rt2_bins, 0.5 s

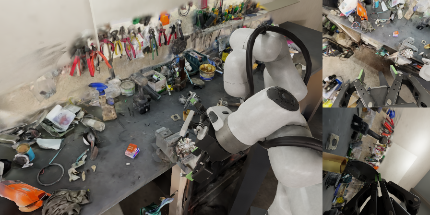R 423 -252 165, 80 -54 24, 14 57 81, 6. L 346 356 397, 48 -2 -88, -2 -100 2, 87. Camera 324 808 997, 20 -74 -64, -96 -27 1

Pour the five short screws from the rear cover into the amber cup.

0 124 129 127 126 121 128 255 128 128 128 128 128 128 0
